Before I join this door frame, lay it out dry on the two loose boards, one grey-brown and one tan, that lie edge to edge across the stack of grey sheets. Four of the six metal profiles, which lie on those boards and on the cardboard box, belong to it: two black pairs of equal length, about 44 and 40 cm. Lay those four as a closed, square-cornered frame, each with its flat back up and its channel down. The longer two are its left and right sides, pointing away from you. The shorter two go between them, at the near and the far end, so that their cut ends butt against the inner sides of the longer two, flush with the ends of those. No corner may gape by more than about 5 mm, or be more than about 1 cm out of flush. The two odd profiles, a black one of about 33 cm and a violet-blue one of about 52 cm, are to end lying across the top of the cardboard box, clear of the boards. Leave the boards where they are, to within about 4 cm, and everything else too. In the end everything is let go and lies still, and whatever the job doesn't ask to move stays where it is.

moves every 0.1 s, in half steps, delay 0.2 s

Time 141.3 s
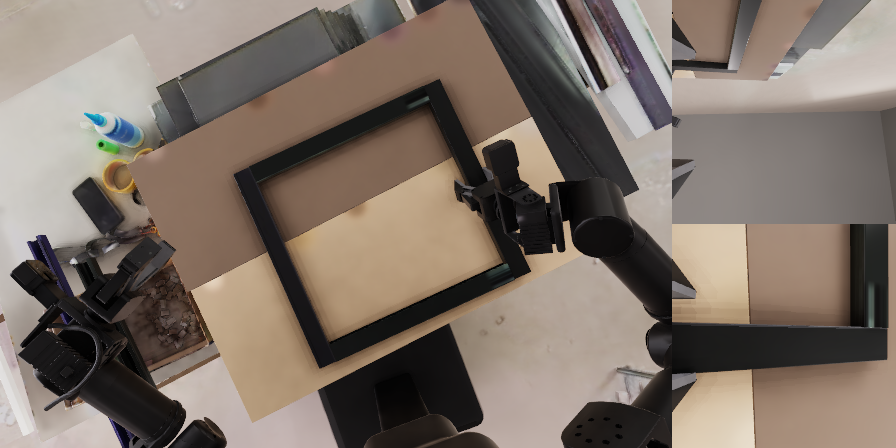C588 R566721279479586546591500542055e639673206 L434659247563515576516402506073e433692152

R504470505
R505468503
R504470502
R503472504
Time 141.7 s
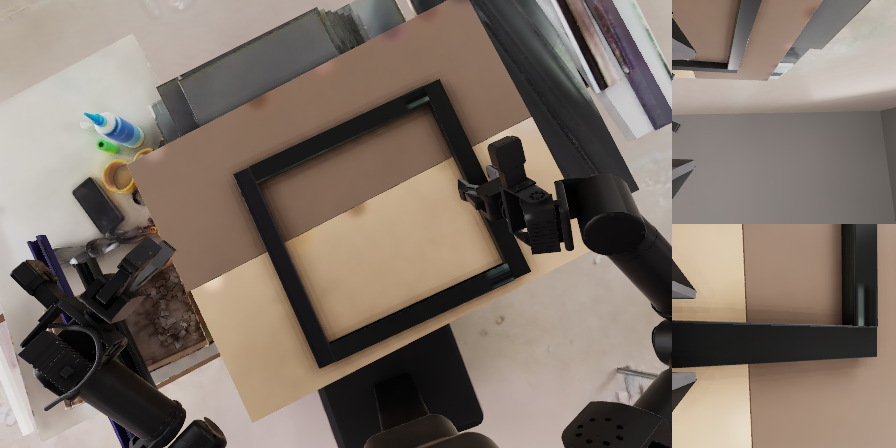C588 R567716279479587545591501542055e640670207 L434659247563515576516402506073e433692152

R503470504
R504468502
R504468502
R503472504
